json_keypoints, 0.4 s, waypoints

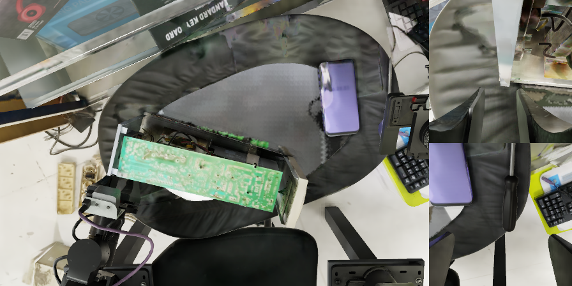R 368 -305 137, 33 0 -94, 2 -100 1, 86. L 290 222 41, 89 -24 -38, -25 -97 2, 30. Camera 467 -13 784, -18 7 -98, -5 -100 -6
{"right": {"points": [328.7, -304.9, 250.7, 367.5, -252.0, 137.0, 369.2, -358.4, 137.9]}, "left": {"points": [182.9, 250.8, 86.7, 283.8, 198.0, 41.5, 296.3, 245.9, 40.6]}}

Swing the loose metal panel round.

{"right": {"points": [328.8, -305.7, 250.9, 368.3, -251.9, 137.7, 369.6, -358.9, 137.8]}, "left": {"points": [190.8, 250.0, 84.7, 291.4, 194.4, 42.1, 305.4, 242.5, 41.7]}}
